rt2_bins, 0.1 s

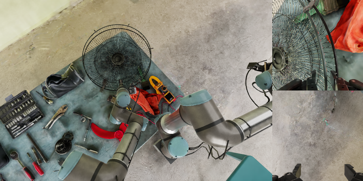R 42 -919 307, 25 -25 -93, 89 45 12, 88. L 538 -275 80, 48 -24 -85, -72 45 -53, 32. Camera 173 -110 1289, 22 -18 -96, -64 -77 0

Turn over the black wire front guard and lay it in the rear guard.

0 128 128 128 128 128 128 0 126 128 130 127 128 128 161
